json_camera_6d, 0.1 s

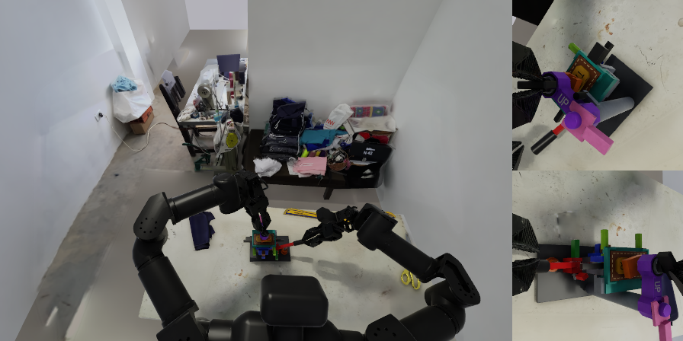R 205 297 1072, -62 51 59, -1 -76 65, 8. L 31 235 1024, 23 81 53, 76 -50 42, 10. Camera 1182, 1 -63 -77
{"right": {"position": [0.205, 0.297, 1.072], "rotation": [-0.783, -0.400, -0.476, -0.006, -0.760, 0.650], "gripper": 0.008}, "left": {"position": [0.031, 0.235, 1.024], "rotation": [-0.609, -0.306, 0.732, 0.758, -0.497, 0.423], "gripper": 0.010}}

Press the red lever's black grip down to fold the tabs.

{"right": {"position": [0.183, 0.289, 1.088], "rotation": [-0.861, -0.319, -0.395, -0.001, -0.777, 0.629], "gripper": 0.008}, "left": {"position": [0.031, 0.235, 1.024], "rotation": [-0.609, -0.306, 0.732, 0.758, -0.497, 0.423], "gripper": 0.000}}
